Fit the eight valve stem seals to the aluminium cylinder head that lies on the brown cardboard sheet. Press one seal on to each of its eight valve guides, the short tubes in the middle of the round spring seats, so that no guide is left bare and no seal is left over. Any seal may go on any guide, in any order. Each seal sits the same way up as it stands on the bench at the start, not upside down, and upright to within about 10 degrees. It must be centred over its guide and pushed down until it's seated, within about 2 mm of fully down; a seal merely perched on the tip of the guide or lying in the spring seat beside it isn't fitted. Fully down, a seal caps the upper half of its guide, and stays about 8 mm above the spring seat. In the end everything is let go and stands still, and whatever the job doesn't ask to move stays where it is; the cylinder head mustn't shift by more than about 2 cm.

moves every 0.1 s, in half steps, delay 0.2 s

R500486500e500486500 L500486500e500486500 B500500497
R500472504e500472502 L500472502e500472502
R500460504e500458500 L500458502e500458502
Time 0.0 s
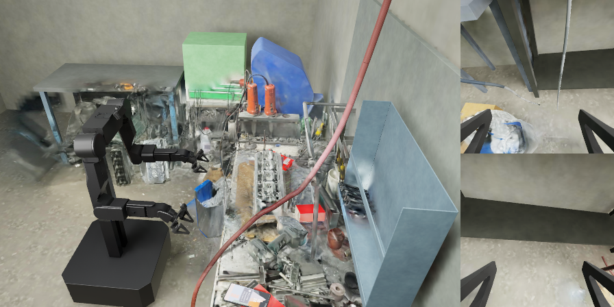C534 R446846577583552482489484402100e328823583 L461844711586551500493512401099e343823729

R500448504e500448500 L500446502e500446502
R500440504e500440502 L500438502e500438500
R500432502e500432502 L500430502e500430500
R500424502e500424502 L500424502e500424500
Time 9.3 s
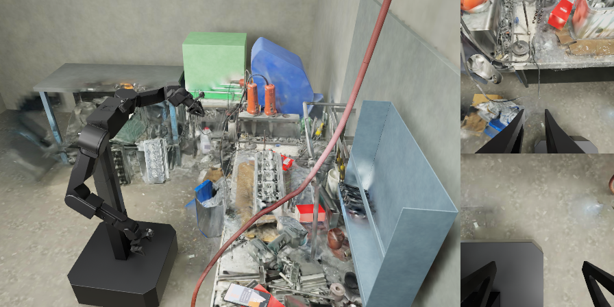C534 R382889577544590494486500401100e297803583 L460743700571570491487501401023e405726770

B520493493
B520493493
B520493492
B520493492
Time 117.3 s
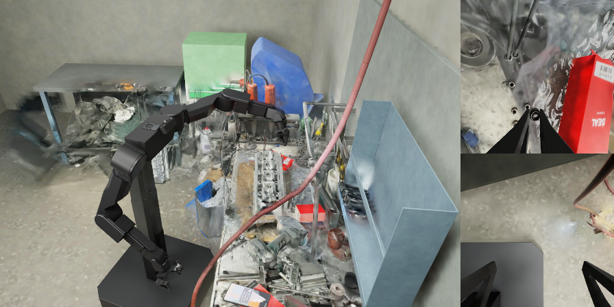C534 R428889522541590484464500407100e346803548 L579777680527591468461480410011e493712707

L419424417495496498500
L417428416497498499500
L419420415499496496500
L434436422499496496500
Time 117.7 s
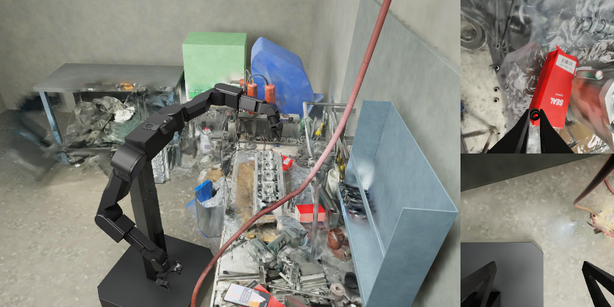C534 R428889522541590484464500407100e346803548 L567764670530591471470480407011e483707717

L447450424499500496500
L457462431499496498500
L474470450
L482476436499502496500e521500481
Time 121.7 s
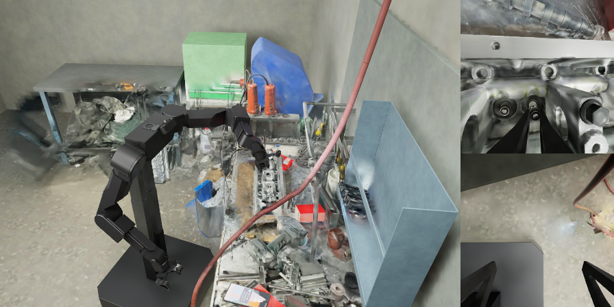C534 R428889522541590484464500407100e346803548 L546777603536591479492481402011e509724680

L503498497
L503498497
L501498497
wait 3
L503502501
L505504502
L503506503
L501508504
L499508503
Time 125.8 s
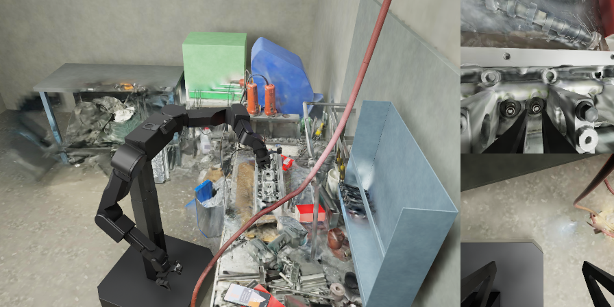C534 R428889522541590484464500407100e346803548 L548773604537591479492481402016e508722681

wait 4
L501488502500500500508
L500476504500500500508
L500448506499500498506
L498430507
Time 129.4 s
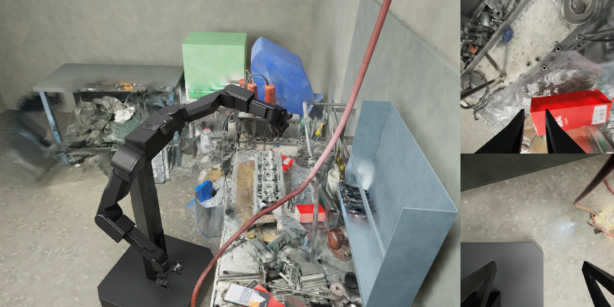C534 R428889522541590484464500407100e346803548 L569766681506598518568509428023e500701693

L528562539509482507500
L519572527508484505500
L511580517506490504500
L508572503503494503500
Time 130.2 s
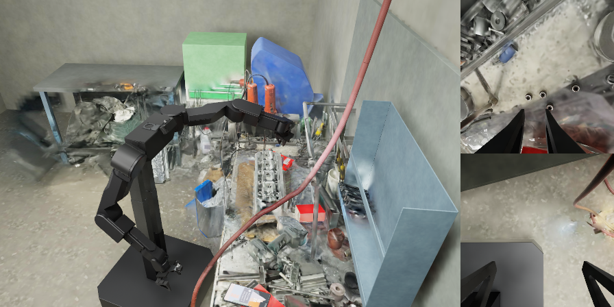C534 R428889522541590484464500407100e346803548 L576788691497597525579518441023e509715677

L501534491
L500530489
L501528491
L501522491
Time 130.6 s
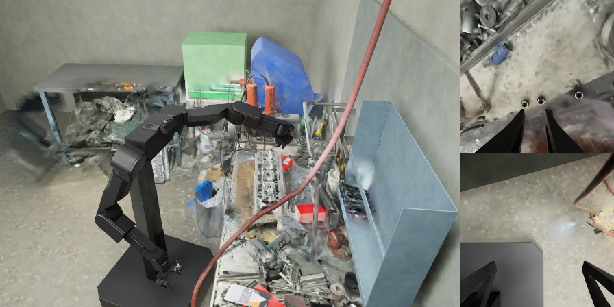C534 R428889522541590484464500407100e346803548 L576793691497597525579518441023e510719676

L499522492
L499526492
L500528489
L498524490
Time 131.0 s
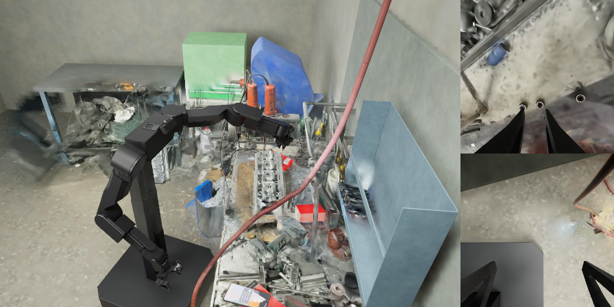C534 R428889522541590484464500407100e346803548 L576795691497597525579518441023e510720676

L500516489e501518497
L499512492
L497516493
L496514495
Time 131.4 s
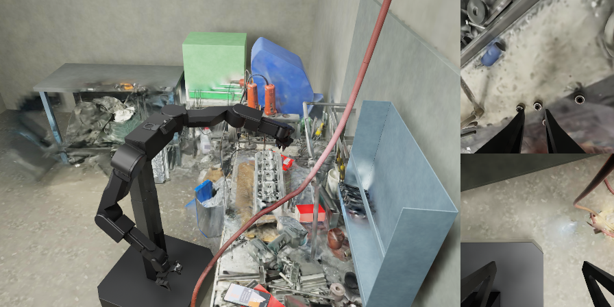C534 R428889522541590484464500407100e346803548 L576796691497597525578518440023e510722675

L497514497
L497510497
L500506496
L502500495
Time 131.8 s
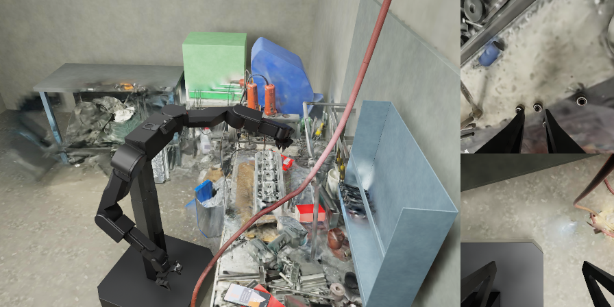C534 R428889522541590484464500407100e346803548 L576798691496597525578518441023e510723675

L500500496
hold
hold
hold
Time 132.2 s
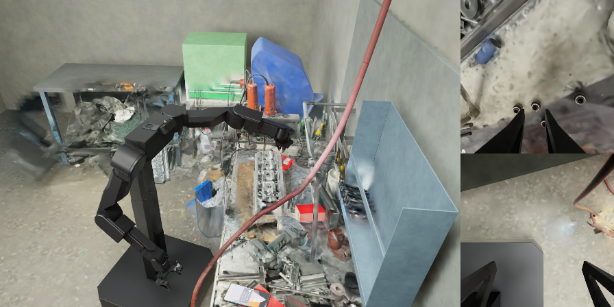C534 R428889522541590484464500407100e346803548 L576798690496597525578518441023e510723675

L499504503
L498506505
L498510505
L500512504
L501512504
L501510504
L503504497
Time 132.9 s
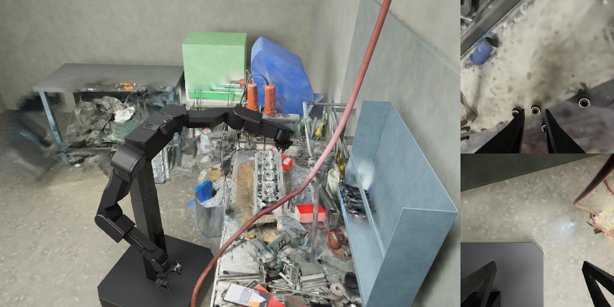C534 R428889522541590484464500407100e346803548 L575801690496597525578519440023e510725675

L502500495
L503498497
hold
hold
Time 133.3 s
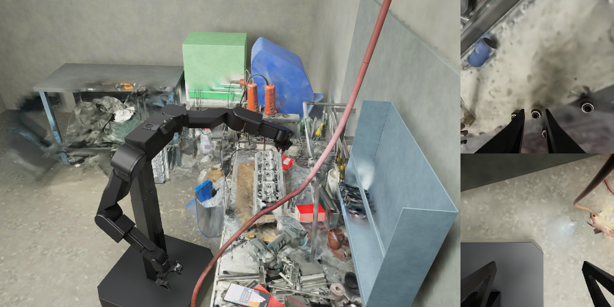C534 R428889522541590484464500407100e346803548 L575802691496597525578519440023e510726674

hold
hold
hold
hold
hold
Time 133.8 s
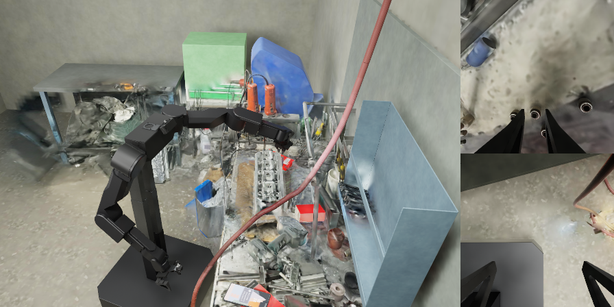C534 R428889522541590484464500407100e346803548 L575802690496597525578519440023e510726674

L500498500500500500495
L502498499500500500495
L503498501500500500492
L501498502500498500492
L498500501500498500493
L498500501500500500495
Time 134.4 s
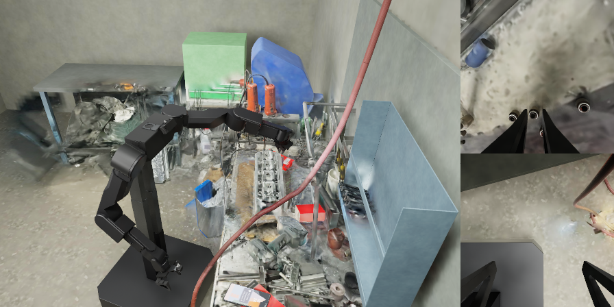C534 R428889522541590484464500407100e346803548 L576802690497597525578518440015e510726673

L498500501500500500495
L499500503500500500495
hold
hold
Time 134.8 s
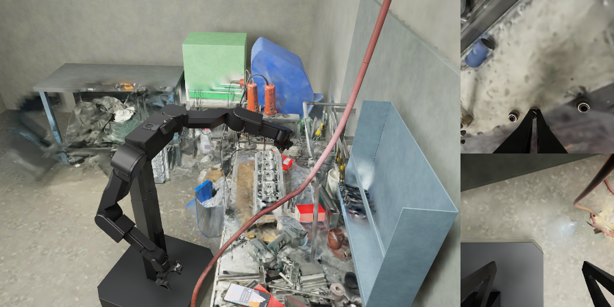C534 R428889522541590484464500407100e346803548 L576802690497597525578518440004e510726673

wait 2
L499500498500500500523
L499500498500500500523
L497500499500500500516
hold
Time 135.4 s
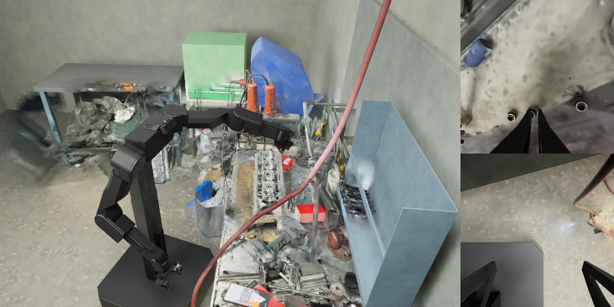C534 R428889522541590484464500407100e346803548 L576801690497597525578518440015e510726673

hold
L500498506
L500498506
L501498504
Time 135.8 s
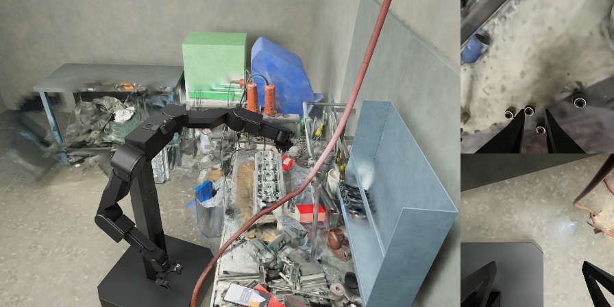C534 R428889522541590484464500407100e346803548 L576802689497597525578518440023e510726673

hold
L501494502
L501490502
L501488502
L501486502
L503488497
L507488495
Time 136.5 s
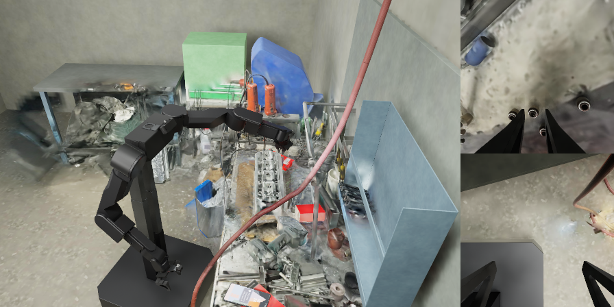C534 R428889522541590484464500407100e346803548 L575802690496597525578518441023e510726674

L507486495
L506488493
L507488495
L507490495
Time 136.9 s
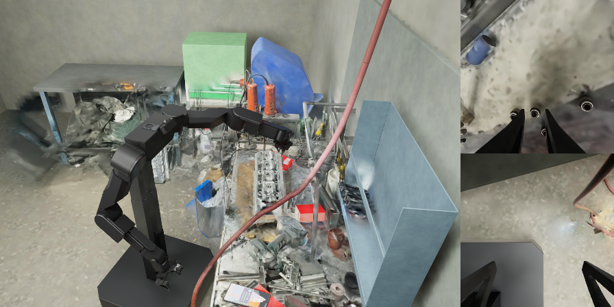C534 R428889522541590484464500407100e346803548 L575802690496597525578518441023e510725674

L503494497
L501496497
L501496497
hold
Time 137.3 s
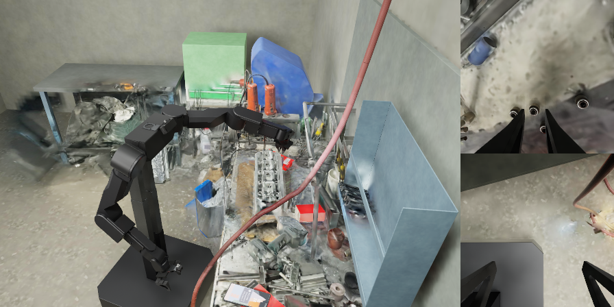C534 R428889522541590484464500407100e346803548 L576800690497597525578518440023e510725674

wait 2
L499502503
L496504506
L495508504
L494510507
L495514508
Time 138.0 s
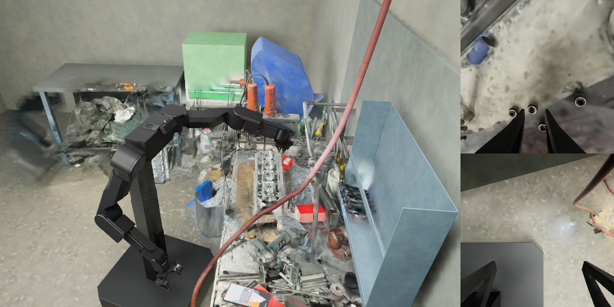C534 R428889522541590484464500407100e346803548 L576800689497597525578518440023e510725674

L494514507
L494514507
L494516507
L493514505
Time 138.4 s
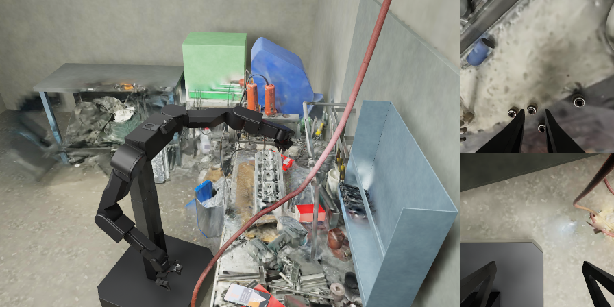C534 R428889522541590484464500407100e346803548 L576800689498597525578518439023e510725675

L494514507
L493514505
L493514505
L494510502
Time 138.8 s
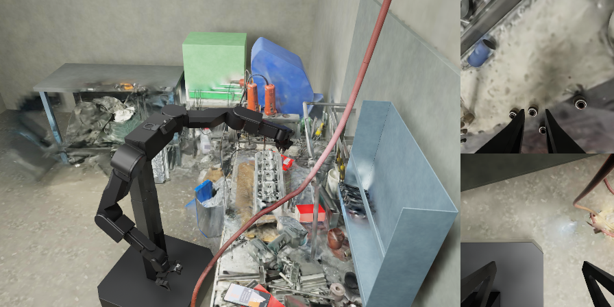C534 R428889522541590484464500407100e346803548 L576801690498597525578518440023e510725675

L498504501
hold
hold
hold
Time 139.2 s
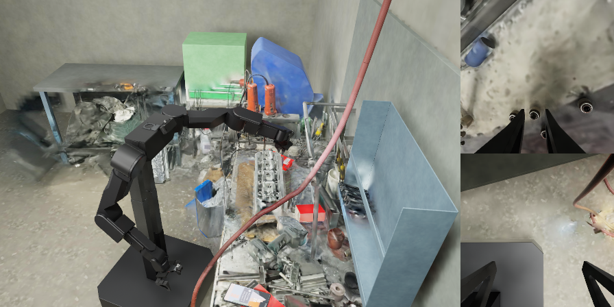C534 R428889522541590484464500407100e346803548 L575802690497597525578518440023e510726675

L498500501501500502495
L500500500501500502495
L500500504500500500492
L500500500500500500492
L499500498500500500493
L499500498501500502495
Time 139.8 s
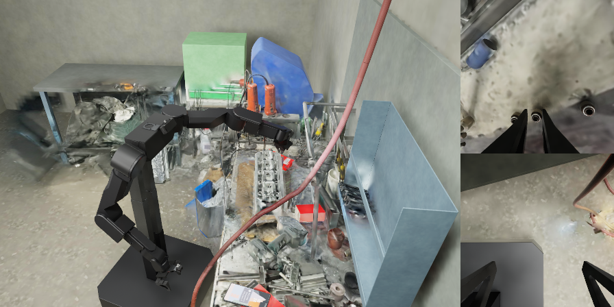C534 R428889522541590484464500407100e346803548 L575802691497597525579518441014e510726675

L499500498500500500495
L501500497500502500495
L501500497500502500495
L499500498500500500506
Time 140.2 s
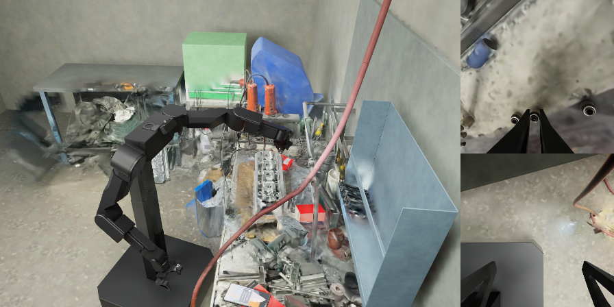C534 R428889522541590484464500407100e346803548 L575802691496597525578518441011e510726675

hold
hold
L499490498
L499480498
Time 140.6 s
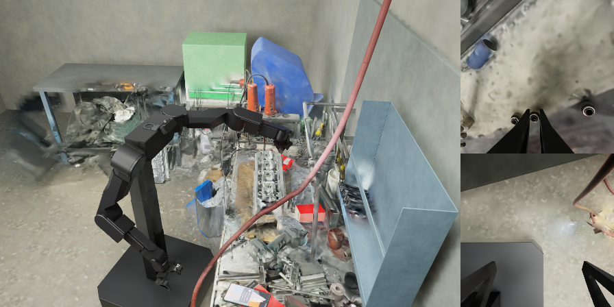C534 R428889522541590484464500407100e346803548 L575802691497597525578518441011e510726675

L501460497
L504442499
L509408507
L507390512500500496500
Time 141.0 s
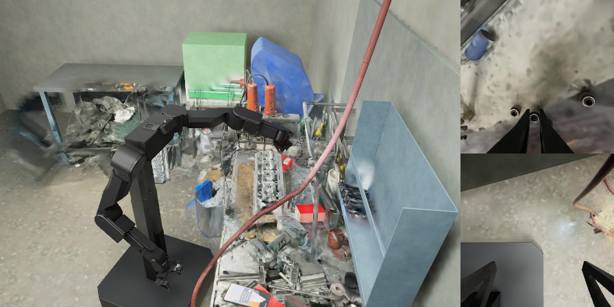C534 R428889522541590484464500407100e346803548 L574800689495597524577519440011e510724676

L501380504500506496500
L495380491502510495500
L476394464500516496500
L461410442500520496500
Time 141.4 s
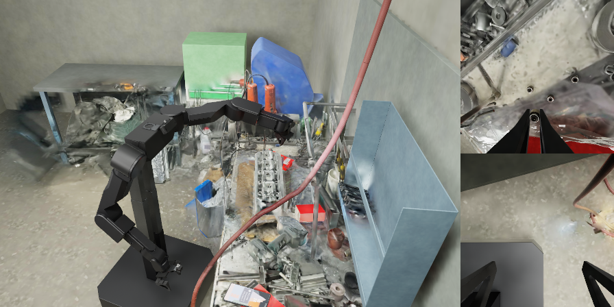C534 R428889522541590484464500407100e346803548 L574782689496597524577519438011e508712681

L447424428501526497500
L443428419499530498500
L443428417499532498500
L442426422500532496500
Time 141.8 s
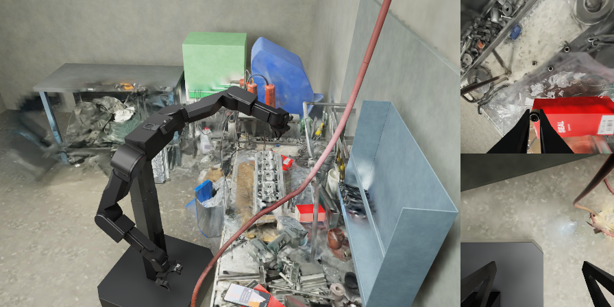C534 R428889522541590484464500407100e346803548 L566766678500597525569518429011e502699687

L454442430500526496500
L465456436500522496500e486450486
L472466438501520497500e493454475
L485464456505514496500
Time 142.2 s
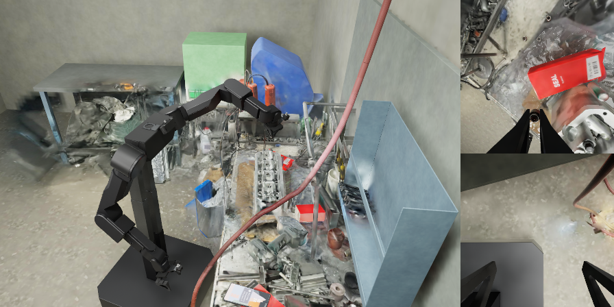C534 R428889522541590484464500407100e346803548 L556756663505597523554517418011e499690689

L493474449502514495500
L493484443500514496500
L490484424499518496500
L493486443499514498500
